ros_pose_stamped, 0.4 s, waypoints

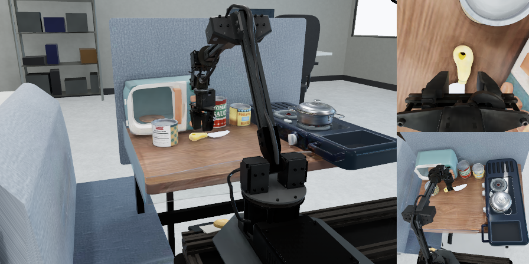R 402 7 33, -2 -2 -100, 91 41 -2, 39. Camera -432 226 290, 92 -23 -30, -24 -97 0
pose: {position: {x: 0.4015, y: 0.0068, z: 0.0328}, orientation: {x: -0.545, y: -0.838, z: 0.011, w: 0.002}}
gripper: {position: 0.0386}

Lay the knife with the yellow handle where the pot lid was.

pose: {position: {x: 0.4012, y: 0.0083, z: 0.0176}, orientation: {x: -0.547, y: -0.837, z: 0.007, w: 0.006}}
gripper: {position: 0.0387}
